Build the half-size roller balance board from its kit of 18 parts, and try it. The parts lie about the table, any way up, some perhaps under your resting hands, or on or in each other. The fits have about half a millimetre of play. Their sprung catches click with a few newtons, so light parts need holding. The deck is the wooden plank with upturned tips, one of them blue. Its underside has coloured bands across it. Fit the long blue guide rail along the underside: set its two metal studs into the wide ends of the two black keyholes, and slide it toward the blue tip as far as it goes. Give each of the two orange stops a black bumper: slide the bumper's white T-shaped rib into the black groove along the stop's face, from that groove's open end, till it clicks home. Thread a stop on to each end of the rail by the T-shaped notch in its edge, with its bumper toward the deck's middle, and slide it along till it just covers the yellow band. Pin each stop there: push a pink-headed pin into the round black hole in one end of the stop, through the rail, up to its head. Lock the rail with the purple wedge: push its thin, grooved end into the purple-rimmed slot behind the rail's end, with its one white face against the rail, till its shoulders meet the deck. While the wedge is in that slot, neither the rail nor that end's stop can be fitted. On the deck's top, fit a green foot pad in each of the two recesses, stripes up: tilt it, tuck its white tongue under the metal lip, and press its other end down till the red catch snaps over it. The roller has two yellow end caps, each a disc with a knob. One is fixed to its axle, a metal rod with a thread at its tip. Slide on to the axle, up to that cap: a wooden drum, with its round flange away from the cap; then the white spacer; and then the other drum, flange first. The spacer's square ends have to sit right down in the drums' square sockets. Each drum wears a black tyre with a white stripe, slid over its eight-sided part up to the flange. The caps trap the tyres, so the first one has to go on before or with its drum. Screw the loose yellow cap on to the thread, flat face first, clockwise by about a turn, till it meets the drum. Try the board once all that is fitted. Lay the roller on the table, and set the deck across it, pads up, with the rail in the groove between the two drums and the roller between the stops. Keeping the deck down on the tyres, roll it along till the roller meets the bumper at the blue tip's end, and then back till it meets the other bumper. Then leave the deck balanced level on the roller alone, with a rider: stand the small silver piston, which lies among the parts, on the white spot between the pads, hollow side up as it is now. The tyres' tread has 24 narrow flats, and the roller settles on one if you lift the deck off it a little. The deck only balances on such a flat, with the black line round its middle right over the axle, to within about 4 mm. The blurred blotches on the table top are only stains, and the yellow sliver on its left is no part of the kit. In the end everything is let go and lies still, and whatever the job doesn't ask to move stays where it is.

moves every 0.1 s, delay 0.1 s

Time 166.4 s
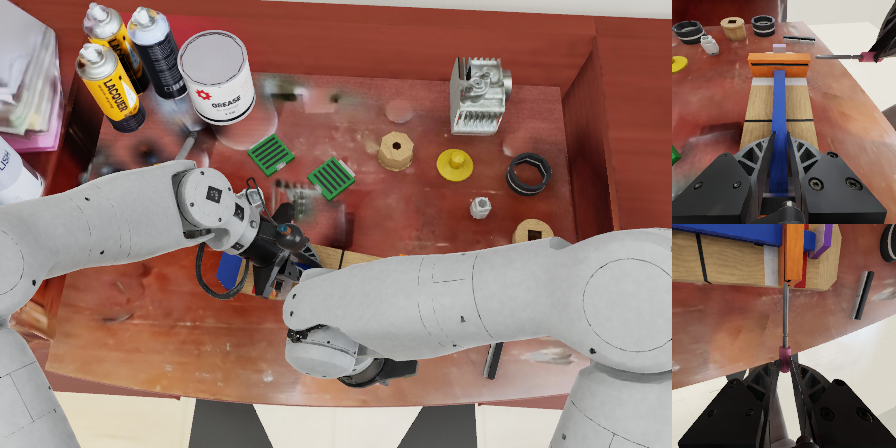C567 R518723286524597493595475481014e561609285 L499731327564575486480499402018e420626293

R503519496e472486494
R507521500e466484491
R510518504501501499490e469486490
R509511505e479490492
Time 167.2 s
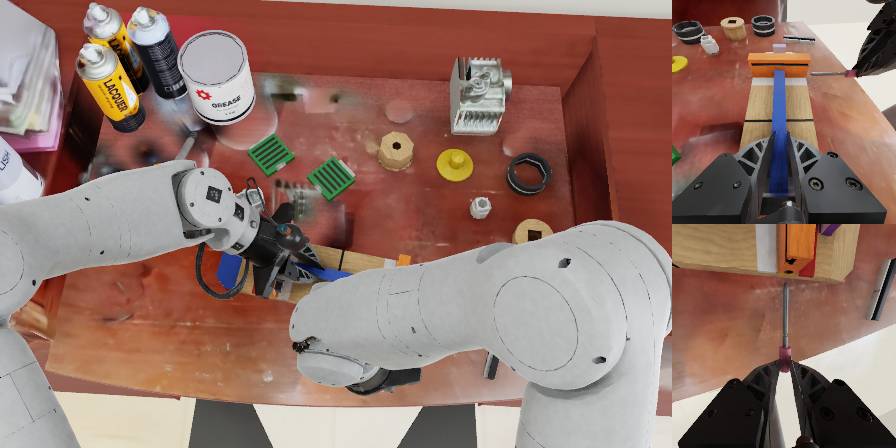C567 R521733285525597492595474481014e547603283 L499731327564575486480499402018e420626293

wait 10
R500500501501500500490
R501499501
R502499501
R503499501501499500490
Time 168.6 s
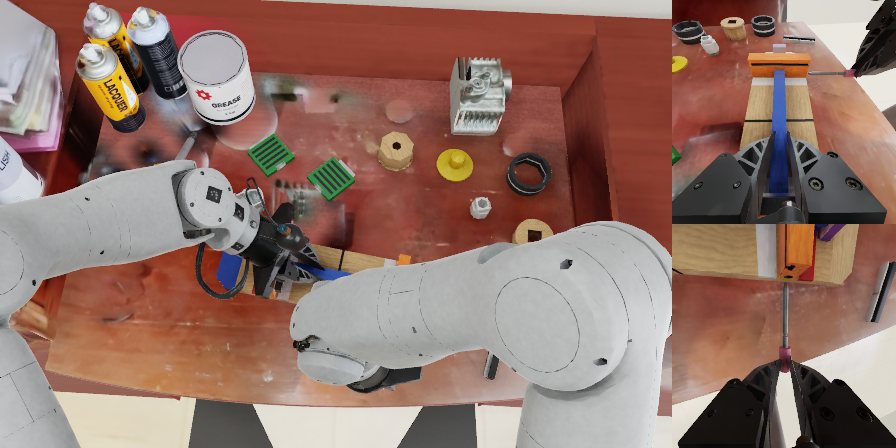C567 R521733286524597493595475481013e547603282 L499731327564575486480499402018e420626293

R502500500
hold
hold
hold
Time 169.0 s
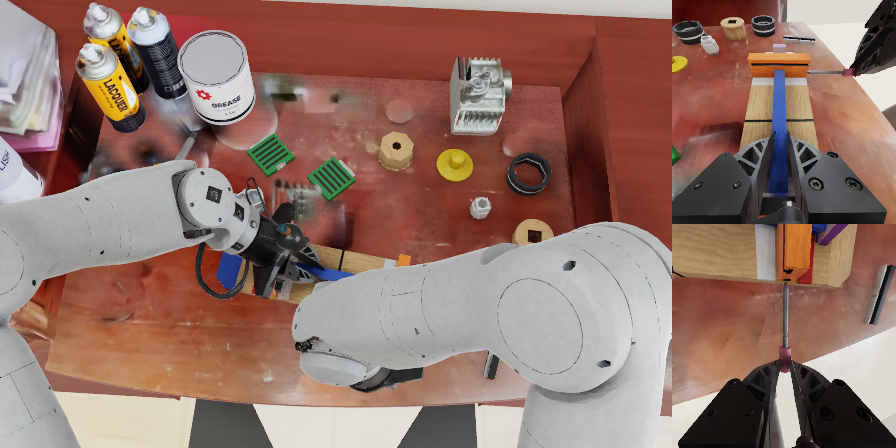C567 R521733286524597494595475481013e548602282 L499731327564575486480499402018e420626293

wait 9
R500500501
R501500502
R501500503
R500500503
R500500504
R500500503
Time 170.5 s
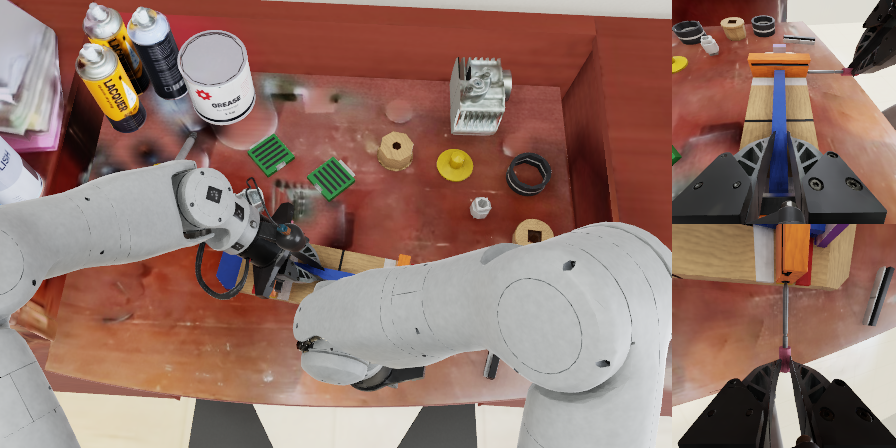C567 R522733287525597494595475482013e548602282 L499731327564575486480499402018e420626293

R500500503
R500500503
R500499503
R500499503
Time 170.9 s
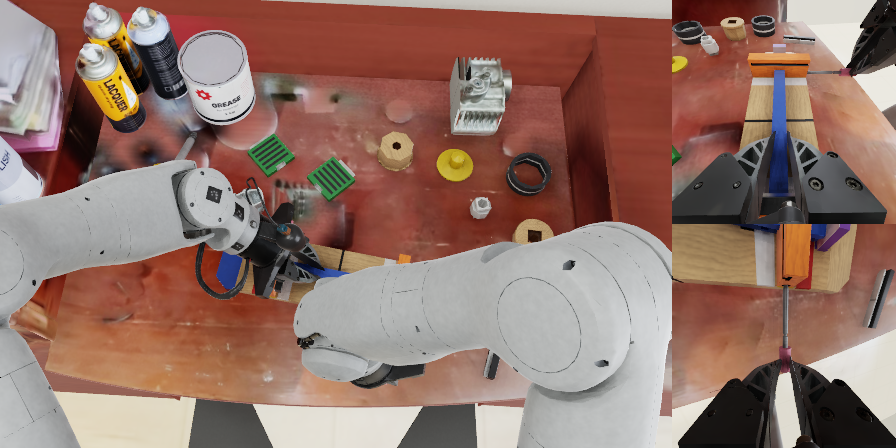C567 R522733288524597494595475482013e548602282 L499731327564575486480499402018e420626293

R500500504
R500500504
R500500503
R500500503
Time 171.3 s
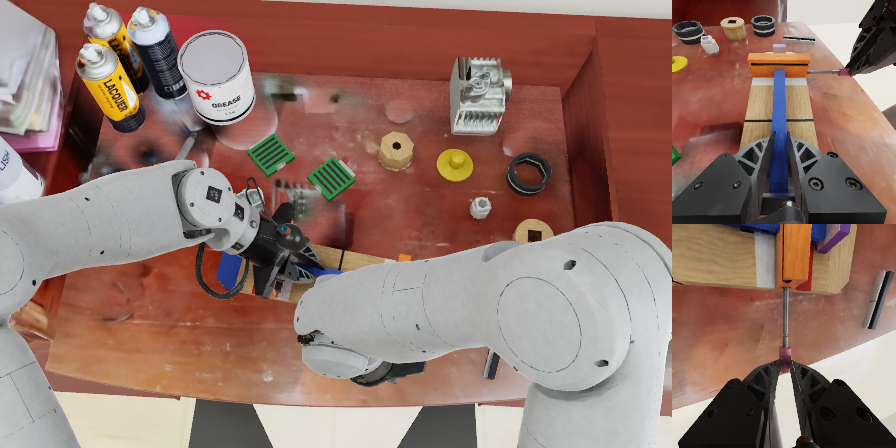C567 R522733288525597494595475482013e548602282 L499731327564575486480499402018e420626293

R500500502
R500500502
R500500502
R500500502
R500500502
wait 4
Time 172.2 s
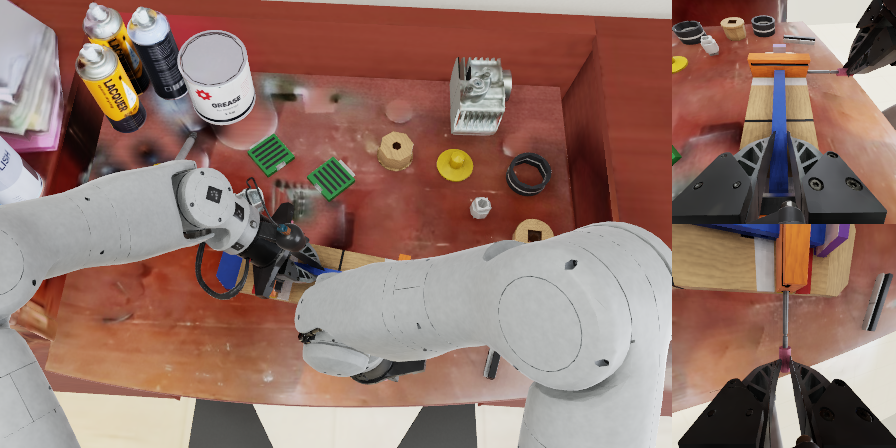C567 R522733289525597494595475481013e548603282 L499731327564575486480499402018e420626293

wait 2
R501499505
R502499511
R503500514
R503500512
R502500512
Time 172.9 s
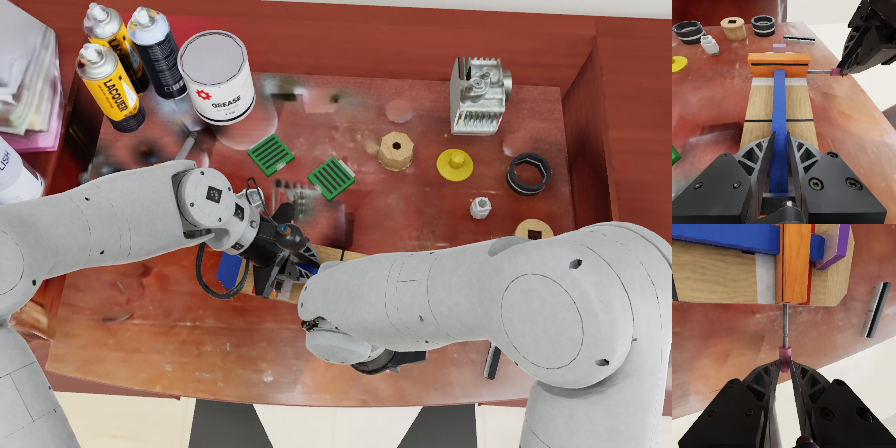C567 R523733293524597494595475481013e549603283 L499731327564575486480499402018e420626293

R502500511
R502500510
R502499509
R502499509
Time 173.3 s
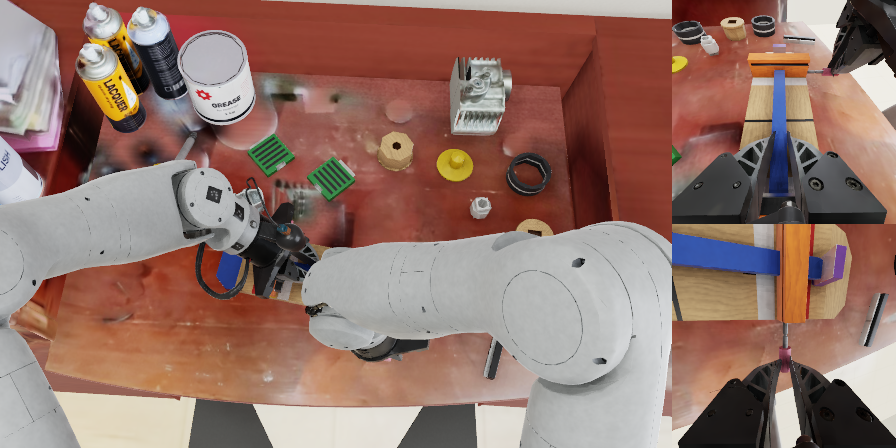C567 R523733297524597494595475481013e549604283 L499731327564575486480499402018e420626293

R502500508
R501500507
R501500506
R501500506
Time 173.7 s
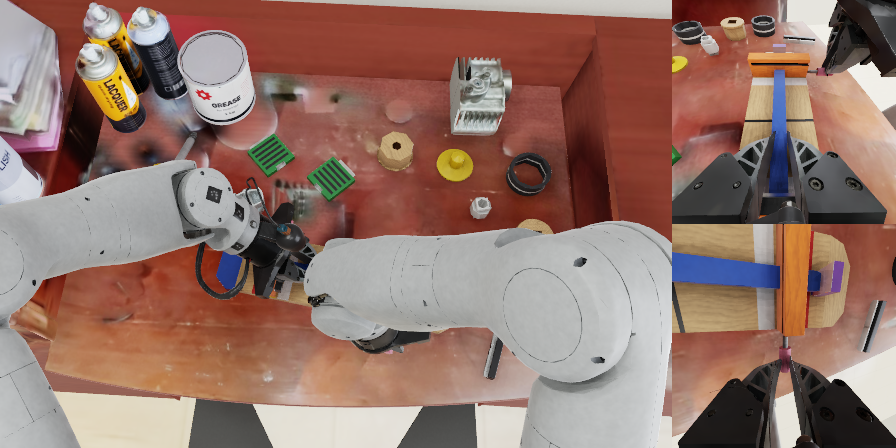C567 R524733300524597494595475481013e550604284 L499731327564575486480499402018e420626293

R501499506
R501499505
R501500505
R501500505
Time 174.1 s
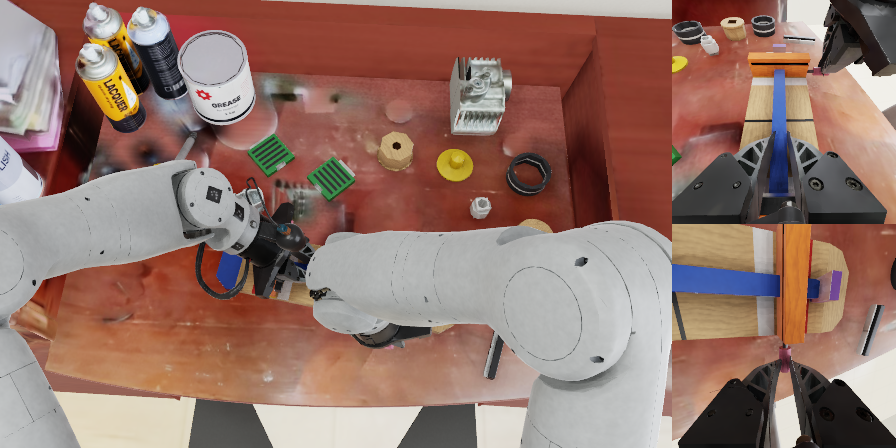C567 R524733301524597494595475481013e550604284 L499731327564575486480499402018e420626293

R501499504
R501499504
R501500504
R501500504
